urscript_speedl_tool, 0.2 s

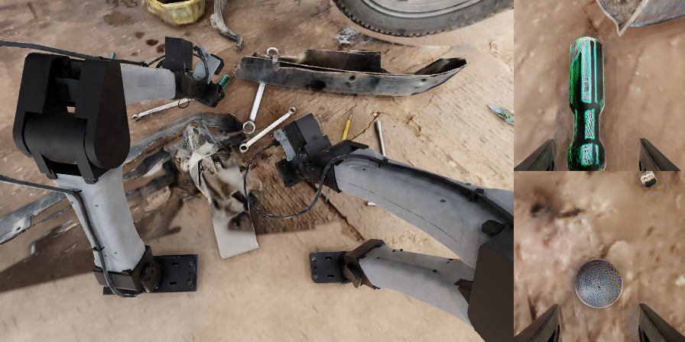R 100 562 205, -16 94 30, 88 0 48, 50. L -126 566 466, 33 77 54, 86 -1 -51, 53. Camera 598, 2 94 33, 100 -2 0

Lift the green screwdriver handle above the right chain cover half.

speedl(in_tool([0.005, -0.003, 0.041, 0.00, 0.00, 0.00]), a=5) # right
rq_move(126) # right
speedl(in_tool([-0.022, -0.006, 0.039, 0.01, 0.00, 0.01]), a=5) # left
rq_move(122) # left
